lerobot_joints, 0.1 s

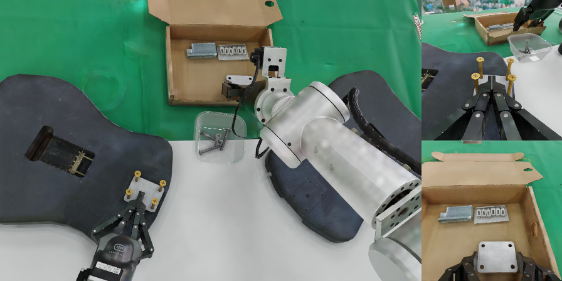R joints 56 -11 -122 22 -15 -31 136, 595 -68 27, 59 -1 -81, -2 -100 0, 65. L joints 9 -6 77 -58 -137 49 57, 327 171 76, 88 -33 -34, -35 -94 0, 0. Camera 136 198 885, 35 -19 -92, -8 -98 18
{"right_j1.pos": 56.1, "right_j2.pos": -10.8, "right_j3.pos": -121.7, "right_j4.pos": 22.5, "right_j5.pos": -15.1, "right_j6.pos": -31.3, "right_j7.pos": 136.0, "right_grip.pos": 54, "left_j1.pos": 9.3, "left_j2.pos": -6.2, "left_j3.pos": 76.9, "left_j4.pos": -58.4, "left_j5.pos": -136.8, "left_j6.pos": 49.0, "left_j7.pos": 57.3, "left_grip.pos": 0}

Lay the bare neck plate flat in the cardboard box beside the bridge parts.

{"right_j1.pos": 58.2, "right_j2.pos": -10.9, "right_j3.pos": -126.5, "right_j4.pos": 19.0, "right_j5.pos": -11.9, "right_j6.pos": -29.9, "right_j7.pos": 137.9, "right_grip.pos": 43, "left_j1.pos": 9.3, "left_j2.pos": -6.2, "left_j3.pos": 76.9, "left_j4.pos": -58.4, "left_j5.pos": -136.8, "left_j6.pos": 49.0, "left_j7.pos": 57.3, "left_grip.pos": 0}
